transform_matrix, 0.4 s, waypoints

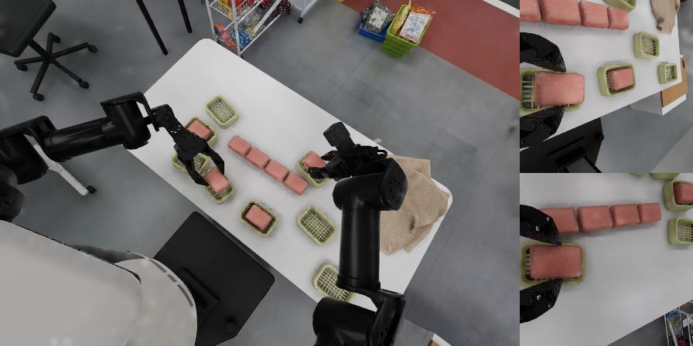R 582 -103 82, 8 46 -88, 99 -17 0, 54. L 331 133 83, -14 -68 -72, -98 20 0, 53. Camera 263 -115 839, 22 18 -96, 62 -79 -1
right matrix: 0.152 0.985 0.076 0.582 0.871 -0.170 0.460 -0.103 0.467 -0.003 -0.884 0.082; gripper: 0.054
left matrix: -0.144 -0.980 -0.137 0.331 -0.705 0.198 -0.681 0.133 0.694 -0.002 -0.720 0.083; gripper: 0.053

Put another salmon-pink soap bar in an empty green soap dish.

right matrix: 0.152 0.985 0.080 0.586 0.870 -0.172 0.462 -0.107 0.469 -0.001 -0.883 0.082; gripper: 0.038
left matrix: -0.148 -0.979 -0.137 0.326 -0.703 0.202 -0.682 0.133 0.696 -0.005 -0.718 0.082; gripper: 0.039
